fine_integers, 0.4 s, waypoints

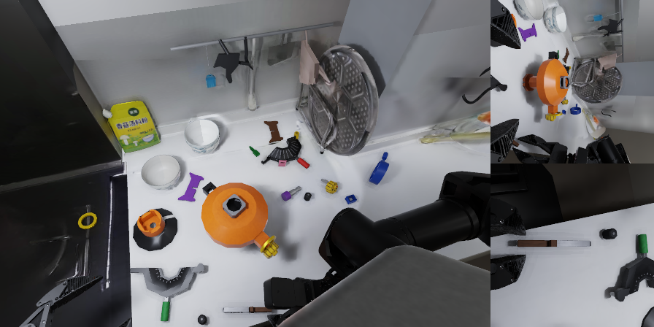R 204 0 28, 12 44 -89, 97 -25 1, 27. L 281 280 224, 48 -84 -27, -87 -49 -1, 92. Camera 143 81 766, 54 -15 -83, -26 -97 0
20440,11,2788,-22184,-17139,-5478,2684,28103,28004,22369,18168,-10739,13938,9240

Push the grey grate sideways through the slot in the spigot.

20276,144,2791,-22144,-17078,-5429,0,28102,28010,22367,18175,-10738,13940,9240
